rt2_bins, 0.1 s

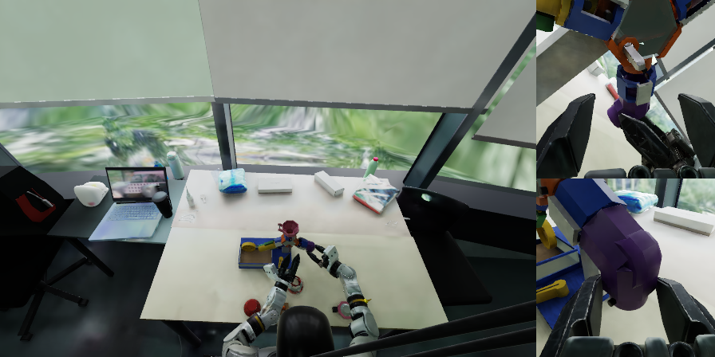R 422 -89 98, 67 73 -13, 74 -68 3, 36. L 371 -10 134, 91 -37 20, -37 -48 80, 59. Camera -73 66 1016, 70 4 -71, 6 -100 0

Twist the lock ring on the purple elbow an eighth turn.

0 128 129 128 128 128 128 255 128 128 128 128 128 128 70
